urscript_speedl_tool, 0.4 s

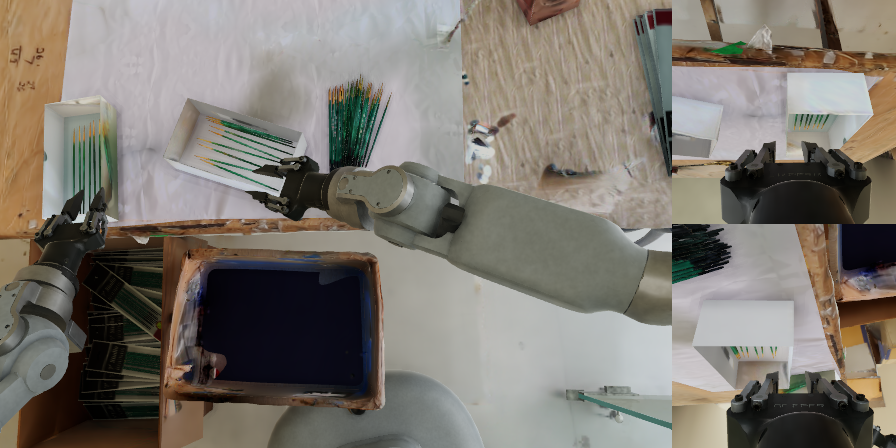R -176 775 220, -78 57 26, -31 0 -95, 32. L -435 769 203, -8 58 81, -100 0 -10, 31. Camera 858, -6 98 19, 100 6 0

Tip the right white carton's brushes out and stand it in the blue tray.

speedl(in_tool([0.001, 0.002, 0.127, 0.01, -0.01, 0.00]), a=5) # right
rq_move(176) # right
speedl(in_tool([-0.001, -0.001, 0.000, 0.00, 0.00, 0.00]), a=5) # left
rq_move(176) # left
